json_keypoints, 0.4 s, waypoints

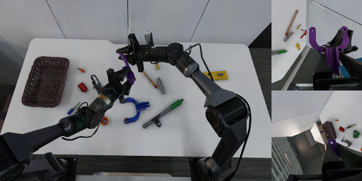R 419 55 315, 27 89 -37, -37 -26 -89, 24. L 327 24 301, 80 -59 -14, 36 26 90, 51. Camera -9 15 903, 41 -3 -91, -1 -100 3
{"right": {"points": [386.7, -52.0, 358.5, 427.0, 60.6, 334.2, 410.9, 49.3, 295.0]}, "left": {"points": [231.2, 94.3, 318.2, 339.2, 33.0, 332.9, 314.1, 14.3, 269.5]}}

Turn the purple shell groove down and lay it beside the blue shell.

{"right": {"points": [386.8, -52.0, 359.0, 422.8, 57.6, 324.2, 415.4, 52.5, 306.3]}, "left": {"points": [218.3, 103.5, 320.0, 326.3, 42.2, 334.7, 301.3, 23.5, 271.5]}}
